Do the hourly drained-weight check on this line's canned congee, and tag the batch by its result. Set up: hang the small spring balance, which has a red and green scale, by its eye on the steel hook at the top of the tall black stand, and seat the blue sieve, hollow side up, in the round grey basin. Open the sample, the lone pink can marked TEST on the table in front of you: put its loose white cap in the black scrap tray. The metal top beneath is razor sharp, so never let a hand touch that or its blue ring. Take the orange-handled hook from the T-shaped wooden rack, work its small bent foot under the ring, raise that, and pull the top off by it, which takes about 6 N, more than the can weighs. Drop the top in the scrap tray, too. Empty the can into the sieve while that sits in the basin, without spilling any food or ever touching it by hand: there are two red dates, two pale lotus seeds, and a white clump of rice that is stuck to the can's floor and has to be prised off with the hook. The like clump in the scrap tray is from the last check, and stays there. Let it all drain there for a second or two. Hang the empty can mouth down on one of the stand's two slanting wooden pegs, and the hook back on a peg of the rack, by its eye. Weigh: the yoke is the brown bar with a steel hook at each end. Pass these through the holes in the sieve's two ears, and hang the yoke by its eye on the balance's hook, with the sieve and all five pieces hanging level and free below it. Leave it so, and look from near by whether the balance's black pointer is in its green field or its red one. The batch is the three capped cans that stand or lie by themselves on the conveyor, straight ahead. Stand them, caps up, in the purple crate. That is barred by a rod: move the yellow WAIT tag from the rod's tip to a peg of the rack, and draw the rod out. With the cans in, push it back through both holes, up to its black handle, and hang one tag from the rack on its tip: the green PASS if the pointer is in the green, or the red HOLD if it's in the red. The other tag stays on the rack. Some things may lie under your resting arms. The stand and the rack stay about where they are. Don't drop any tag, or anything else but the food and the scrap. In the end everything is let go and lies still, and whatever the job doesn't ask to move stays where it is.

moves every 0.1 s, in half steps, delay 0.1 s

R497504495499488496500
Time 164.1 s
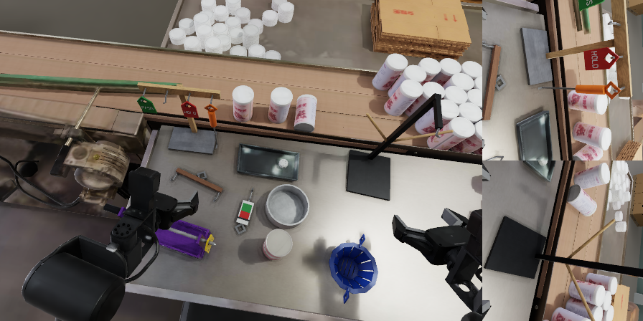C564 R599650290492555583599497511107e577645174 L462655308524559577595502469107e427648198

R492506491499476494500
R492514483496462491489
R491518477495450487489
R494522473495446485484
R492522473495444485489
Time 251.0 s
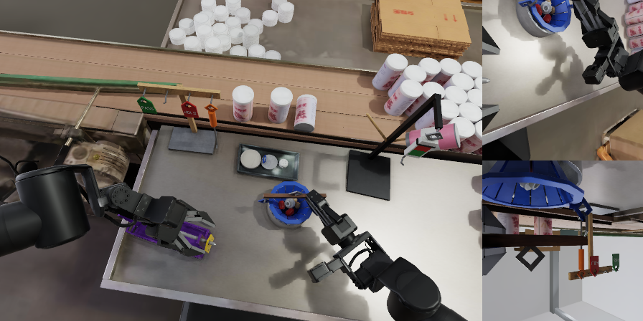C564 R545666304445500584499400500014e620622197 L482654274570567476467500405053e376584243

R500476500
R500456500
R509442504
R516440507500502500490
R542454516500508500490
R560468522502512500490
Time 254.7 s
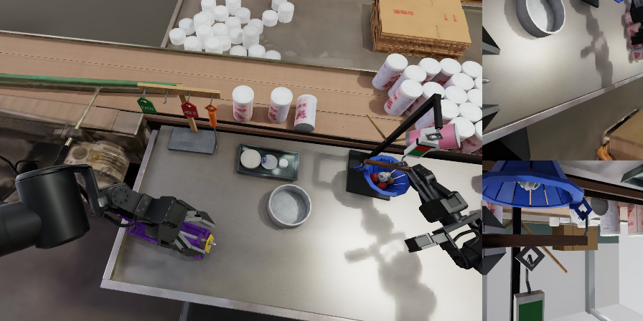C564 R611656317464501593500400501014e629604199 L482654274570567476467500405053e376584243

R500520502
R500512502
R500508500
R500510500
R500514500
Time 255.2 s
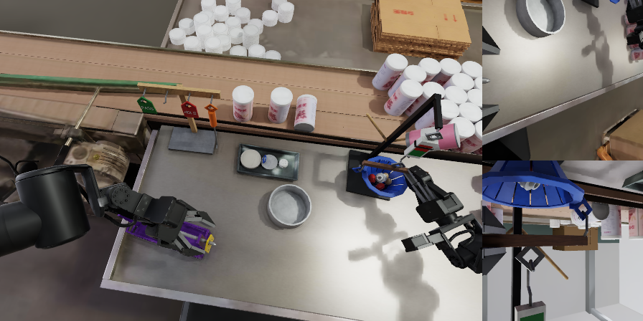C564 R611660318464500593500400500014e628608200 L482654274570567476467500405053e376584243

R500514500
R500512500
R500510500
R500506500500502500514
R500504500500502500510
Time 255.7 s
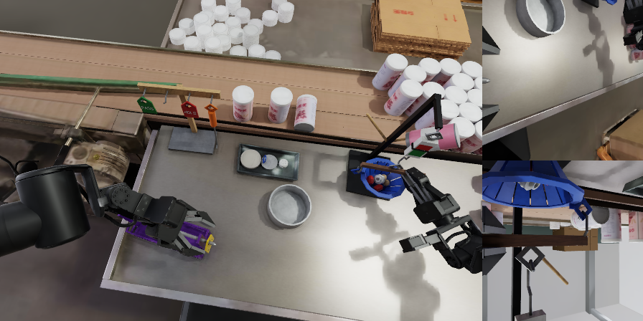C564 R611662318464500593500400500015e627610200 L482654274570567476467500405053e376584243

R498502498500500500508
hold
hold
hold
R498502500500500500510
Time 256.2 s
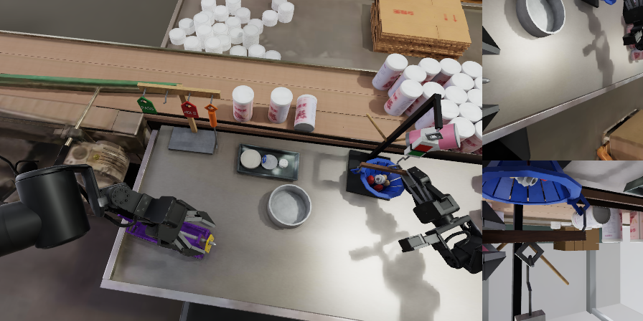C564 R611662318464500593500400500023e627610200 L482654274570567476467500405053e376584243

R498502500500500500510
R500502500500500500507
hold
hold
hold
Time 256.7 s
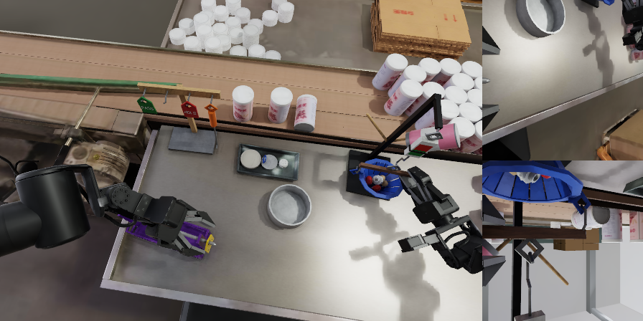C564 R611662318464500593500400500032e627610200 L482654274570567476467500405053e376584243

hold
R500500500500500500512
R500500500500500500512
R500500500500500500508
hold
hold
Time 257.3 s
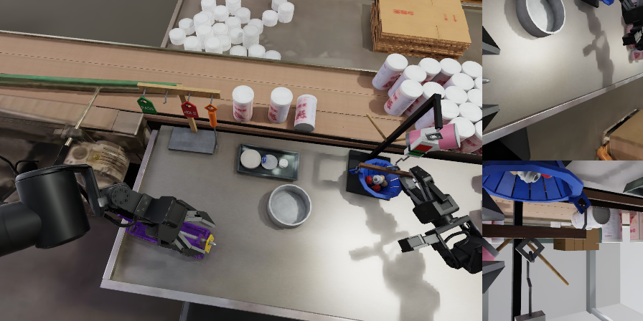C564 R611662318464500593500400500043e627609200 L482654274570567476467500405053e376584243

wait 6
R509500476
R517500454
R525490444
R523476444498500500500
R519440453
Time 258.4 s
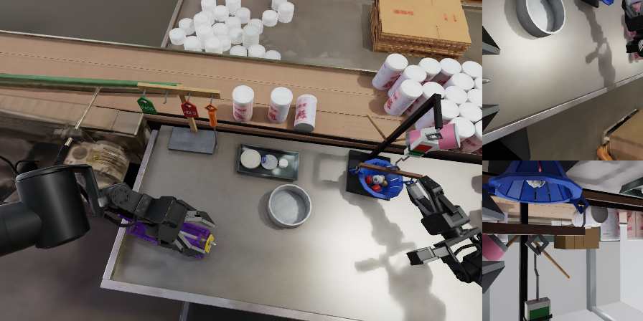C564 R615660309465499594500400499043e629602197 L482654274570567476467500405053e376584243

R511414463
R505418474
R501440477
R499472484
R499494494
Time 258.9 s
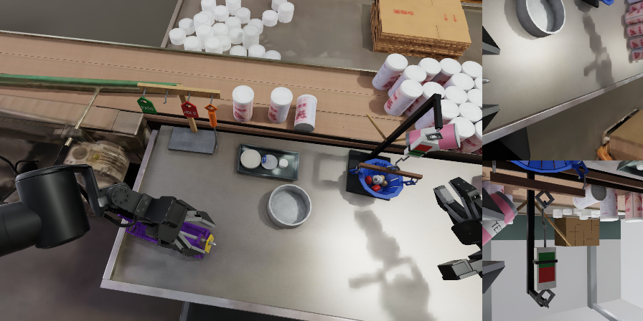C564 R618641302464499593500400499043e634576198 L482654274570567476467500405053e377584243

R497504497
hold
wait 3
L500522498
L502544498
L500564492500500500500
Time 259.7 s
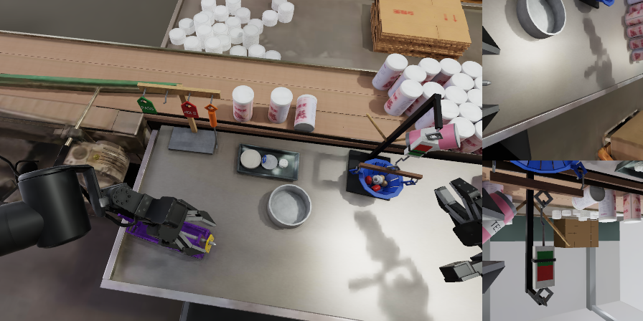C564 R617642301464500593500400500043e634574199 L482658274570567476467501405053e377585245

L500568492
L500558490
L498546492
L499524494498502500460
L499510494498502502460
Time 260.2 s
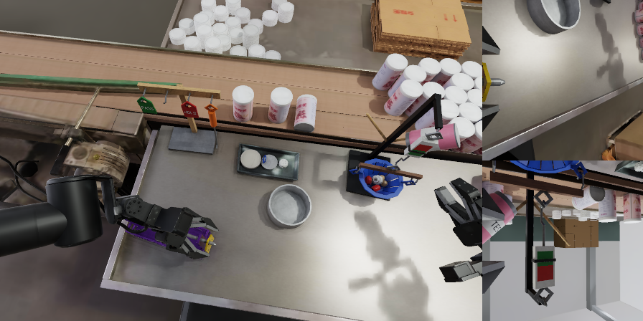C564 R617642301464500593500400500043e634574199 L482669274570567477467501406047e380587250

L499502496500500500460
L500500498500500500461
L500500498500500500461
L500502498498500500461
L500498498
L500494498
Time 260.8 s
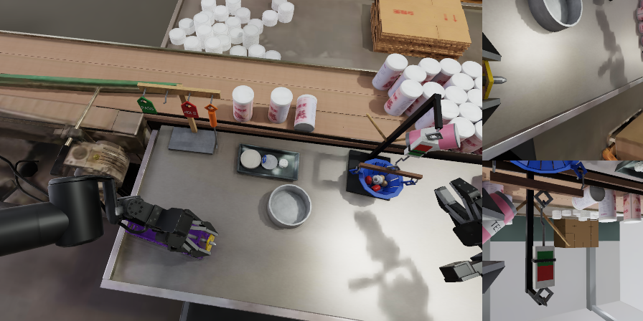C564 R617642301464500593500400500043e634574199 L482670273570567476467501406040e380587251

L513494495
L527496490
L536498486
L535498484
L524478487
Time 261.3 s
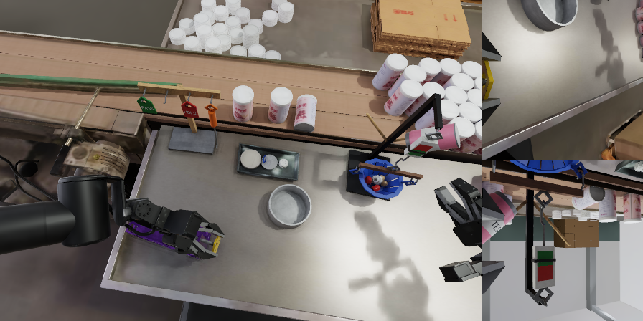C564 R617642301464500593500400500043e634574199 L488669271570567476467500406040e381587254

L512458491e490498484
L510446498e487496476
L510446498
L506468499
L502488502
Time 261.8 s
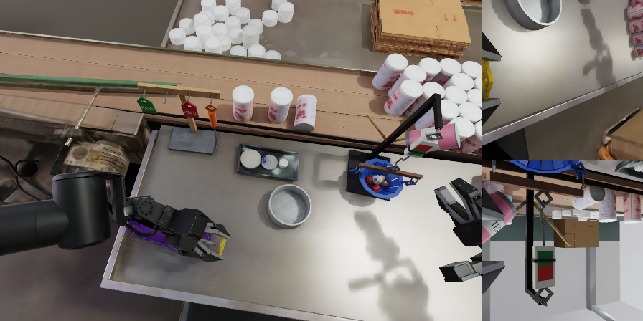C564 R617642301464500593500400500043e634574199 L491659270570567475467500406040e380586252

hold
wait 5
R476506495491498506500 L497484507500490500490
R450510488484496510500 L494468511500482500490
R422516482479492515500 L489452525502472500490
R410520478475492518500 L485444536500464500490
